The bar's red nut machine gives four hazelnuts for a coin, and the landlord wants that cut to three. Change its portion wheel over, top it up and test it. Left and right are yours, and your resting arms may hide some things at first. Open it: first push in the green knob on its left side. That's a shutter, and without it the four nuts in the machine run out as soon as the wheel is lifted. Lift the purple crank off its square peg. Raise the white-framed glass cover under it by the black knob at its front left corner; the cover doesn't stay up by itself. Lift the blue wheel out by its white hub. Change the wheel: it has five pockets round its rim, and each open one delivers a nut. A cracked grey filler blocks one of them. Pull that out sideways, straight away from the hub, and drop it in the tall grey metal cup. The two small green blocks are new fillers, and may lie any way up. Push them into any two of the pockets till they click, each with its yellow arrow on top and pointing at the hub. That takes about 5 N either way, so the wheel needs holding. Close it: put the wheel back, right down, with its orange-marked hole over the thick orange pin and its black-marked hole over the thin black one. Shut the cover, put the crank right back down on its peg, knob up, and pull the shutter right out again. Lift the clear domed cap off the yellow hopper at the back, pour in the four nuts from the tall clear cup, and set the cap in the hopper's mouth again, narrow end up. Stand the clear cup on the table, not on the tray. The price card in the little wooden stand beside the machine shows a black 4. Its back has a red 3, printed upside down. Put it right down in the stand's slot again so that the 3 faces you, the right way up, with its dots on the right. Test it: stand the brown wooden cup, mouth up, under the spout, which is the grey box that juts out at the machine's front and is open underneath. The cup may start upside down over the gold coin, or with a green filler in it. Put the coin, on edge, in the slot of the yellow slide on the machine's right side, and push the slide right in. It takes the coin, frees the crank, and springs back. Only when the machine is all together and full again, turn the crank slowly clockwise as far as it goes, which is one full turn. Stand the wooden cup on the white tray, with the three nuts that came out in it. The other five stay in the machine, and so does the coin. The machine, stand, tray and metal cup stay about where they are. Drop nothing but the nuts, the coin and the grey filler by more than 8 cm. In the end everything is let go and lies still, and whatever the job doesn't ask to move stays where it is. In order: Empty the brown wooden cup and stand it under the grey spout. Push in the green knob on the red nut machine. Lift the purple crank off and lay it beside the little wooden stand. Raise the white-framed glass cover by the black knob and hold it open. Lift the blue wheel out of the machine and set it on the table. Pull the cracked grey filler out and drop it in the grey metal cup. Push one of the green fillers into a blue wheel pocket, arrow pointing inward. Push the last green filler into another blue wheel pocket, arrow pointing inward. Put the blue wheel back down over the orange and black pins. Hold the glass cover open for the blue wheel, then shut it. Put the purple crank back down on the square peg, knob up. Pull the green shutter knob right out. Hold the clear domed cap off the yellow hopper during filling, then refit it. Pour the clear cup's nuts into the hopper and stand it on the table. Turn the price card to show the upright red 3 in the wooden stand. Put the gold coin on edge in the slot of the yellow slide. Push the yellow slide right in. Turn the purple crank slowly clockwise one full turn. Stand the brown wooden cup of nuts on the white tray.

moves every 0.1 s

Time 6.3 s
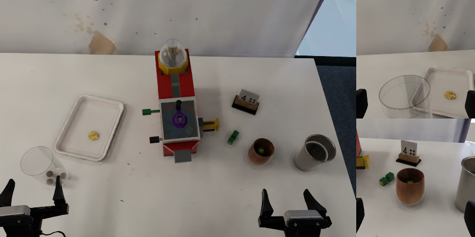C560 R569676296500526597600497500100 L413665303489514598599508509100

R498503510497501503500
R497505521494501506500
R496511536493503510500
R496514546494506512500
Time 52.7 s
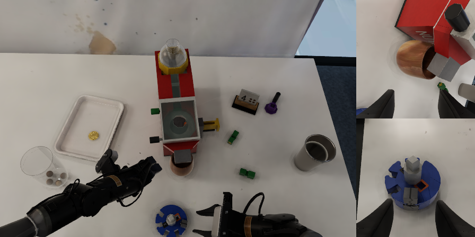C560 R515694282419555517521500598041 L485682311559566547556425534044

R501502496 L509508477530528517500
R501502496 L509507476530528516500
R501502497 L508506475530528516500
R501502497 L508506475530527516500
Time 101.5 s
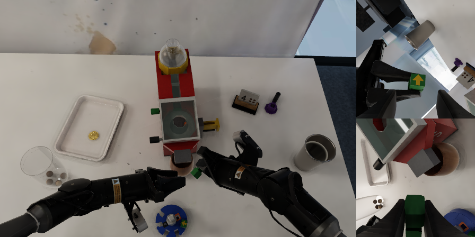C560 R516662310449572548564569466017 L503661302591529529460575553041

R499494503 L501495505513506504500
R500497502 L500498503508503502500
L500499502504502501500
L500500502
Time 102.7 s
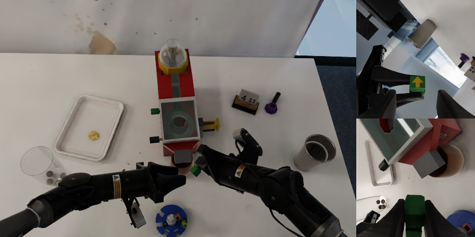C560 R515660311448570549563570467017 L503659303592528527461567563041

L522503511
L526505512
L525506510
L515505506
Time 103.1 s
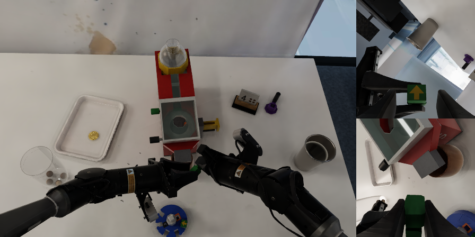C560 R515660311448570549564570467017 L511661307593528525462567564041

L507503503
L502502501
hold
hold
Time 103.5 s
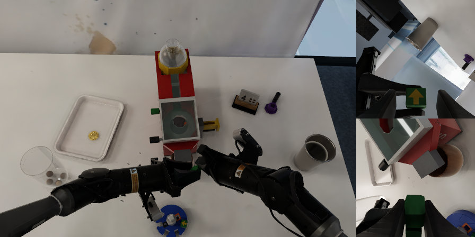C560 R515660310448570549564570467017 L512661307592528526462567564041

hold
hold
hold
hold
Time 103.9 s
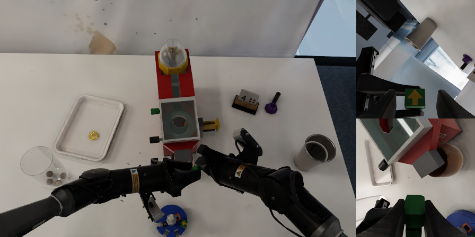C560 R515660310448570549564570467017 L512662307592529527461567563041

L500500500499500500460
L500500500499500500460
L500500500499500500473
L499501501499500500483
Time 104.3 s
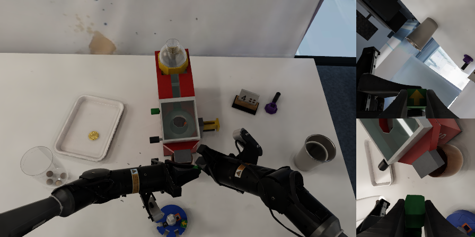C560 R516660310448570549564570467017 L512661307592528526461567563018

L499501501499500500483
L500500501500500500483
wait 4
R500500500501500501523
R500500500501500501523
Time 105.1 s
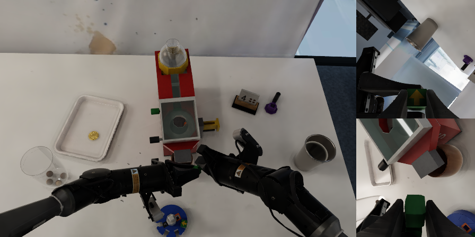C560 R516660310448571549564569467029 L512662307592529526461567563018

R500500500500500500518
hold
hold
hold
hold
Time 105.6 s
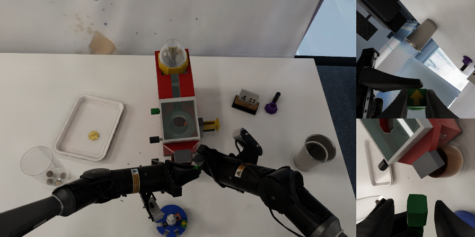C560 R516660311448570549564569468039 L512662307592529526461567563018

R507492494
R513484489
R518477483
R521473482
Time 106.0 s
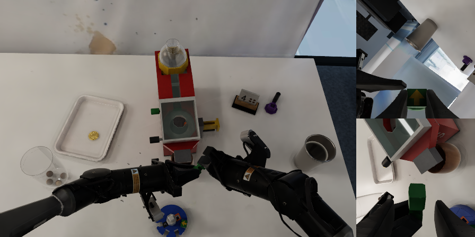C560 R518656308448570549563570467039 L512662307592529526461567563018

R517480484501499499500 L496503498493497499490
R511488487503497498500 L492506496485495499490
R501502490508492494500 L485512494474489498490
R495512491513488491500 L480518492465485497490
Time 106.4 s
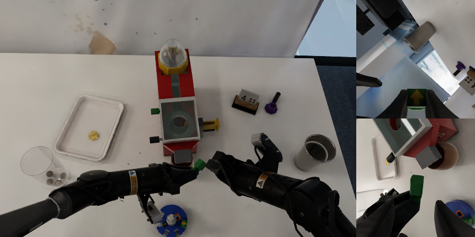C560 R522651303447568550565571473039 L510663306591532527459577549018

R490525490519483488500 L476524491461482497490
R486530491523480487500 L475525492459480496490
R484532492525478487500 L473525492459478496490
R483532492526477488500 L472525492459477495490
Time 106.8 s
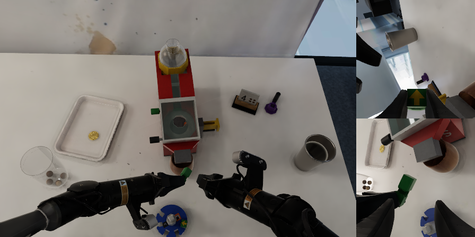C560 R517662299445565553577563503039 L502671303586542530455589504018

R483530491526476489500 L471526492459476495490
R483529490526475489500 L471527491459475495490
R484529489526474489500 L471528489460474495490
R484528488525473490500 L471529487461474495490
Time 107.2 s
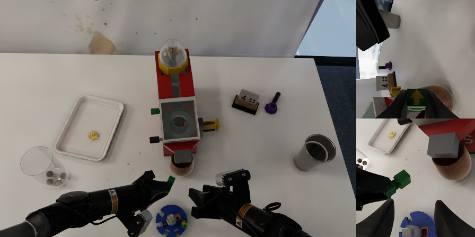C560 R513671295437556554578549540039 L493679301579552532464582455018

R485529485524472490500 L471529484462474495490
R485529483523472490500 L472529483462473494490
R487528481521470490500 L473529481462472494490
R488527479520469490500 L475529478462473494490
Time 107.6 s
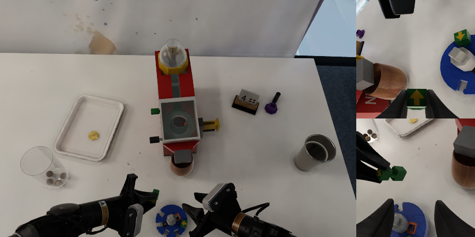C560 R510680291429551549567529568039 L485686297573560532483562423018

R489526477518468491500 L478529474461473493490
R491526477516469491500 L480528471461474493490
R494523480513473493500 L484526468463476494490
R496520482511475494500 L487524468464478494490
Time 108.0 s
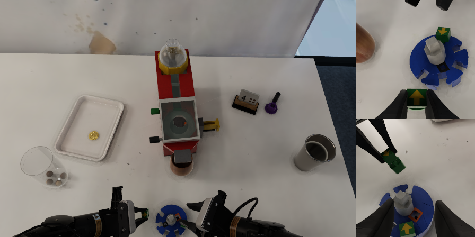C560 R507689286421552533543509590039 L478695289569567526512525404018

R497514486508482496500 L493521473471483496490
R498511489506486497500 L498519477477487497490
R500508493503492498500 L505519487486493498490
R501505496501496498500 L509521495491495499490
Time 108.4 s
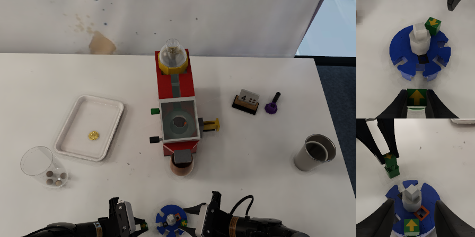C560 R506692283418552524528500596039 L478701282568571519529497404018

R502504496 L508515499496498500490
R502504497 L505507499
R502504498 L502503498
R502504499 L501501497
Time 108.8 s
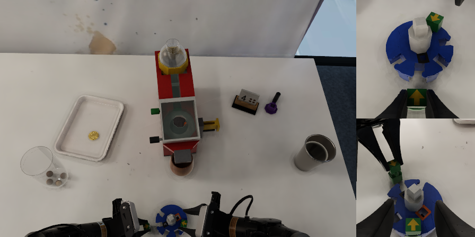C560 R506692283418553523526500596039 L479704282567572518530496405018

R502503499 L502501498
R502503499 L501501498
R501503499 L501501498
R501502500
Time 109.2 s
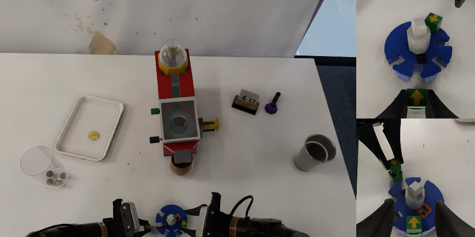C560 R506693282418553522526500597039 L479704282567572518530495405018

hold
hold
hold
R493506502
R487512503
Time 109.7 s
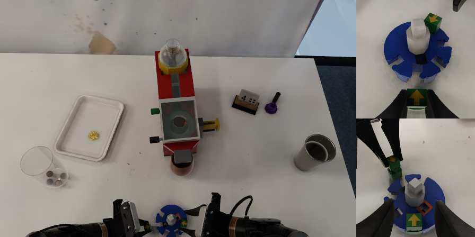C560 R506695282419555521526501597039 L479704281568572518530495405018

R480516506501501501500
R475516509502502503500
R474510511502502504500
R475505511503502504500
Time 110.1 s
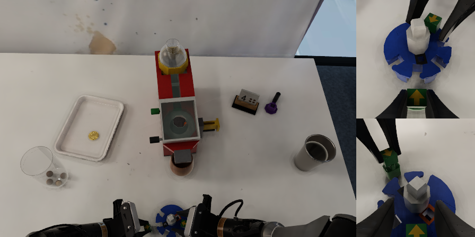C560 R501702283420556522527502596039 L479704281568572518530495405018

R482499508503501504500
R488496505502500503500
R492494505502500503500
R493494504502500503500
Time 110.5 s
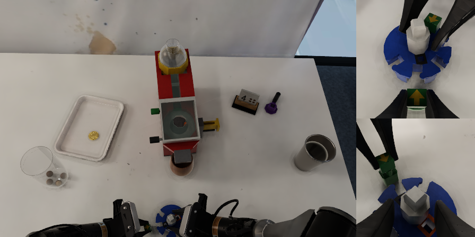C560 R498703284420556523528501596039 L479704281568572518530495405018

R494495503
R494494503
R495495502
R497497501
